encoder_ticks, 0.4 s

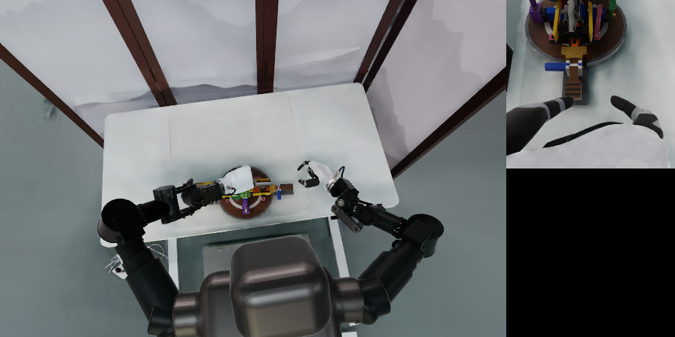R joints 49 -44 12 95 -55 -19 -23, 434 -174 106, 5 73 -68, 100 -4 3, 38, tips -32 127 185, -37 179 193, -34 130 137, -57 133 135, -75 133 133. L joints -91 30 22 -94 121 9 2, 410 37 161, 25 -1 -97, -3 -100 1, 26, tips 47 129 181, 54 171 190, 48 129 136, 70 130 131, 89 132 128. Camera 40 19 1244, 36 -2 -93, -8 -100 -2
2608,1545,2186,3125,1425,1836,1790,38,-32,127,185,-37,179,193,-34,130,137,-57,133,135,-75,133,133,1012,2386,2296,975,3427,2149,2073,26,47,129,181,54,171,190,48,129,136,70,130,131,89,132,128

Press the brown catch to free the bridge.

2608,1545,2186,3125,1425,1836,1790,41,-32,127,185,-37,179,193,-34,130,137,-57,133,135,-75,133,133,1006,2395,2296,972,3426,2149,2068,31,47,129,181,54,170,190,48,129,136,69,130,131,89,132,128
